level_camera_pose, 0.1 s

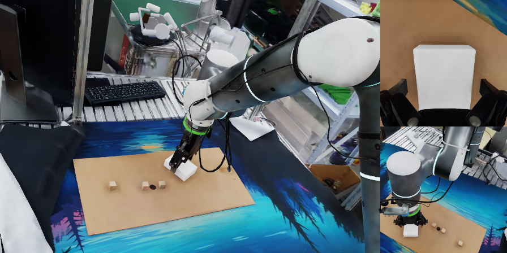R 202 792 826, 0 100 0, 58 0 81, 94. Camera 812, 17 58 79, 96 -29 0
R550698457500600500558500581094

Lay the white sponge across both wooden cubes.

R550698457500600500559500581091
